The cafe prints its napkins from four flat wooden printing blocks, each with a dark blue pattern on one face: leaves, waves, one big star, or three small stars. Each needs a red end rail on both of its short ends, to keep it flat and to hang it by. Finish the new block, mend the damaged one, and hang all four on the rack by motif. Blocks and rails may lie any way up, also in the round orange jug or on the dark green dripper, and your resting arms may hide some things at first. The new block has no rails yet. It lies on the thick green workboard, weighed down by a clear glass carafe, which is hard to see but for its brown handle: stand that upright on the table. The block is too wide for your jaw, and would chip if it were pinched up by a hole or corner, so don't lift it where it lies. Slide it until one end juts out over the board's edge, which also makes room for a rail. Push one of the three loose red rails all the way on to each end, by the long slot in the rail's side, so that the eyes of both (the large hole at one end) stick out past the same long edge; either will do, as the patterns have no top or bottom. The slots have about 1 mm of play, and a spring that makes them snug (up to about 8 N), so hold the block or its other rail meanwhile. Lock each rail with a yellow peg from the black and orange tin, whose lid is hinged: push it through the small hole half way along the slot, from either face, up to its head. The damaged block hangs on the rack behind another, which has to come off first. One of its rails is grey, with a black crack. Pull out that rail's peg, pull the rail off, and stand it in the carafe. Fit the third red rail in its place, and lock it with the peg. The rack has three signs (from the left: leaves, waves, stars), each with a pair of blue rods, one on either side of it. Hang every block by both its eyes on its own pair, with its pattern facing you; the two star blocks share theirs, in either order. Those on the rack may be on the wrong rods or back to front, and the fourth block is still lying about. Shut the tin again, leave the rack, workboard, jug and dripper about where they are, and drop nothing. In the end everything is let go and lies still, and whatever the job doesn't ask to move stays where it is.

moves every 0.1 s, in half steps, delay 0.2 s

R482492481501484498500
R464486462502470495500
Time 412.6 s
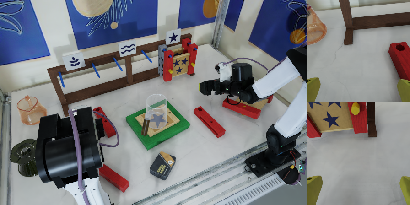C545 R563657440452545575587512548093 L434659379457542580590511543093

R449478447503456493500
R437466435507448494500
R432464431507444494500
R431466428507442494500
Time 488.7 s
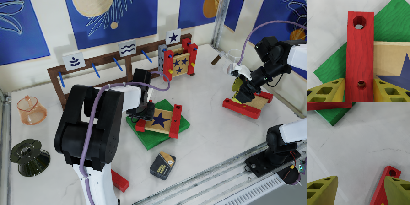C545 R576640401446583512524501597055 L494659392508587548598501481033

L501504498
hold
L500502496
L500502496
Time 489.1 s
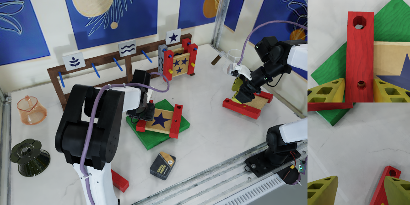C545 R576640401446583512524501597055 L494660393510587548598500480033

L499502497
hold
L499502497
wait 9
L499502497499500502522
L499502497499500502522
L499502497499498502519
hold
hold
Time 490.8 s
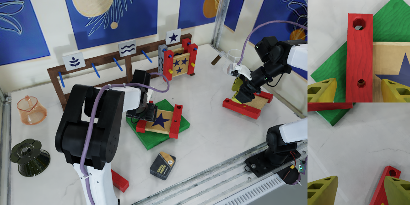C545 R576640401446583512524501597055 L494660393510587548598500479053

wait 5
L497486492
L495472487
L495456482500500500500
L495438482
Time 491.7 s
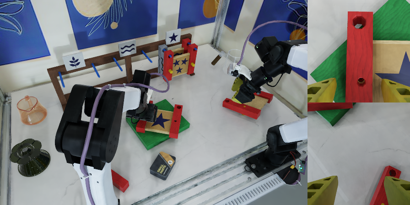C545 R576640401446583512524501597055 L494660392510588547598500480053

L500422485506504501500
L506414487507508503500
L512408481504520511500
L520404469501534518500
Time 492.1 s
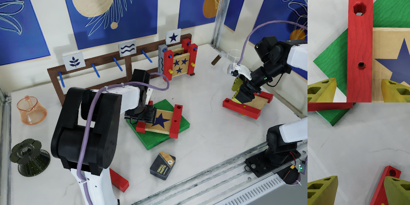C545 R576640401446583512524501597055 L493657388509590543598500480053

L522414459498544525514
L520428454496548529514
L517452451494550533520
L515468450493550532514
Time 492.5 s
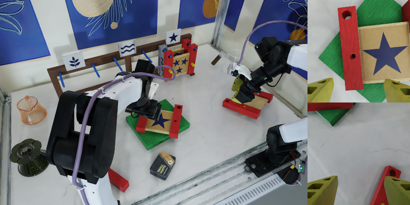C545 R576640401446583512524501597055 L496648384509591540594506466063

L514476454494550533520
L514476458495550531514
L515478461497550531507
L516480463498552530500
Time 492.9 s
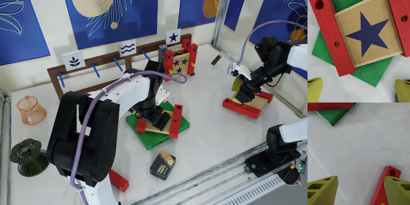C545 R576640401446583512524501597055 L500648375504595530582515444089

L516484463496552529500
L513488464495550531500
L512490462493550530500
L512496462493550532500
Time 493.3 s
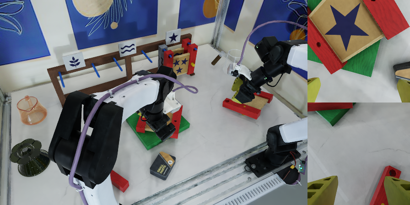C545 R576640401446583512524501597055 L504649369498597526563521425093

L511500461490550533500
L511504459489550535500
L510508458487550536500
L510510458487550536500
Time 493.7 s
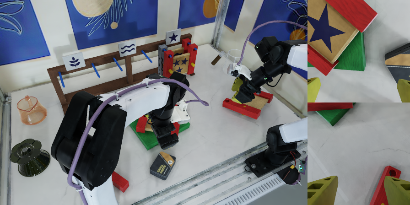C545 R576640401446583512524501597055 L508650363491597523540525412093

L507508459487550536500
L507508459487550534500
L507508459487550536500
L505508459487550536500
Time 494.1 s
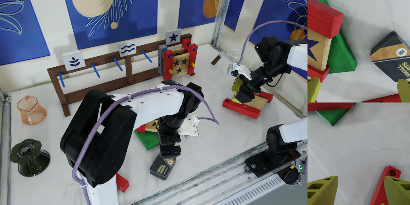C545 R576640401446583512524501597055 L512653356482596521514523404093

L504510456486548537500
L501508457486548537500
L496502470489536530500
L492500473490534528500
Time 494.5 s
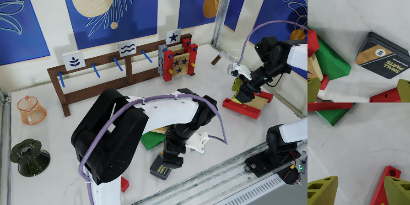C545 R576640401446583512524501597055 L515656349474594521488518402093

L493500477491532526500
L494500473491532526500
L492498479492524523500
L488496482492522523500
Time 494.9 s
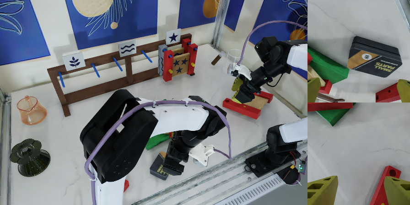C545 R576640401446583512524501597055 L517657345469592522471512405093

L488496484492520523500
L491496481492522523500
L493496482492524523500
L493494482493524521500
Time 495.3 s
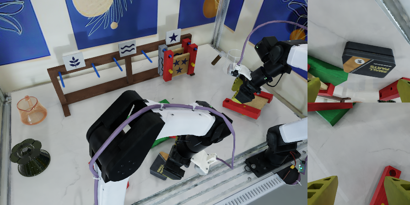C545 R576640401446583512524501597055 L518659343465591522462508408093

L491492485494520519500
L487490490495514517500
L483490495495510515500
L484488497496508514500
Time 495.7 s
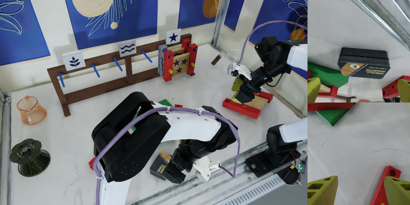C545 R576640401446583512524501597055 L519660341463590524454505411093

L485488495496508514500
L485488495494506513500
L488490497496506509500
L492492499498504505500
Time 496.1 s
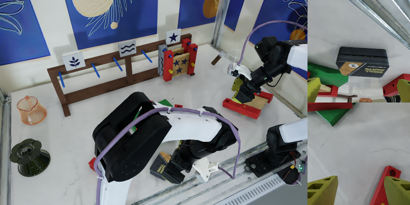C545 R576640401446583512524501597055 L519659340461589524453503412093

L495494498
L498496499
hold
hold
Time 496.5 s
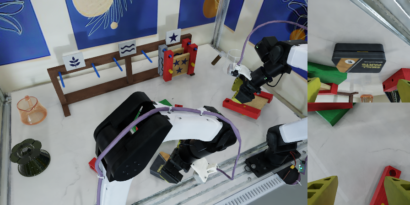C545 R576640401446583512524501597055 L517659340458588523451500413093

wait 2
L498514504499496502500
L494526508498494504500
L494526508498494504500
L492530509
L490532513
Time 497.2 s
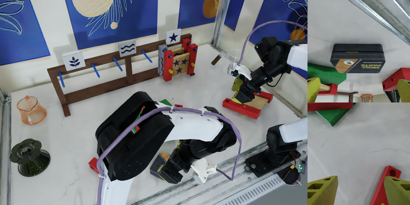C545 R576640401446583512524501597055 L517660340456587522451498413093

L487536514
L487532510
L490532509
L490532509
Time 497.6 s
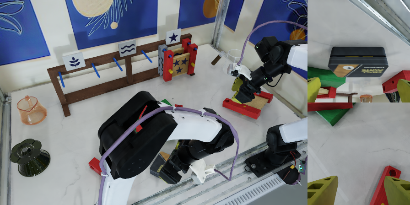C545 R576640401446583512524501597055 L516662341456587522452497412093

L486534507
L485534509
L485534509
L490528509
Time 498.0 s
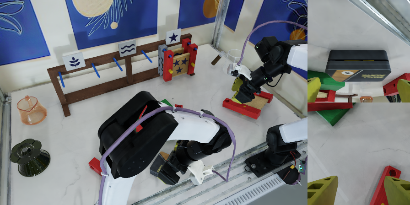C545 R576640401446583512524501597055 L515664341456587522452498412093

L490524507
L493520506
L492518503
L490518502
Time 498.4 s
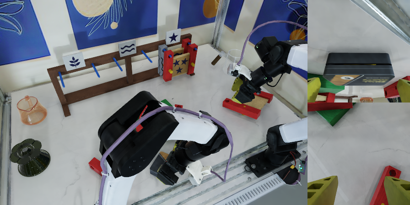C545 R576640401446583512524501597055 L514666342456587522452498413093

L490518502
L492514503
L498510504
L501504503
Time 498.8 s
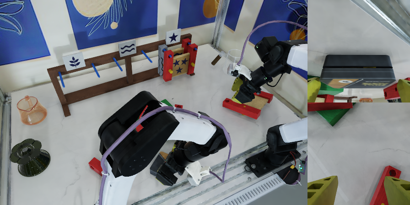C545 R576640401446583512524501597055 L513667342456587522452498412093

hold
hold
hold
hold
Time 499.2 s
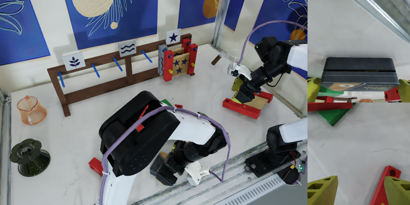C545 R576640401446583512524501597055 L514668342456587522453498412093

L498500499499500502495
L498500499499498502495
L498500499499500502491
L498498499500500500491
L501496498500500500491
L501496498500500500493
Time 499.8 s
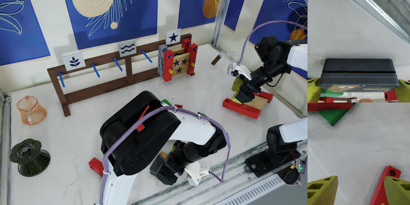C545 R576640401446583512524501597055 L513668342456587522453498412084

L500496500500500500495
L500498500500500500495
L500490500494498489506
L498484499488498477500
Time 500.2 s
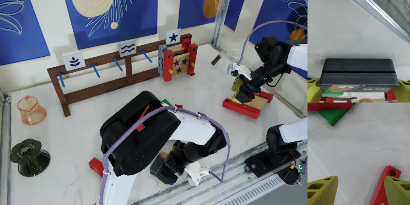C545 R576640401446583512524501597055 L513668342456587522453498412082

L498480499482498466500
L503478497479500458500
L513478495479504454500
L519480495480506452500
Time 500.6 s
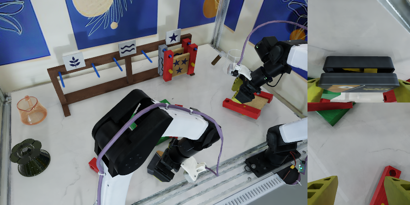C545 R576640401446583512524501597055 L511667343461591516455496411082

L522480494478506451500
L524480495479506449500
L523480497479506447500
L523478497482506446500
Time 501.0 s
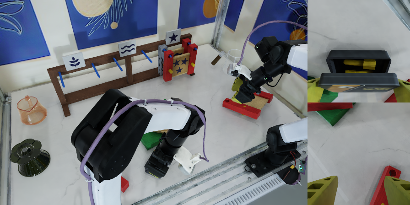C545 R576640401446583512524501597055 L509665344477597506456495410082

L525476498482506446500
L528476497483508444500
L528476497483508444500
L526476496483508444500
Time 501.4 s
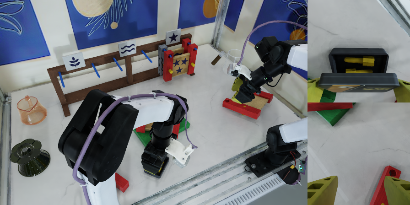C545 R576640401446583512524501597055 L507664345495600495457493410082

L526476496483508444500
L524476495483506444500
L524476495481506444500
L523476493478506445500
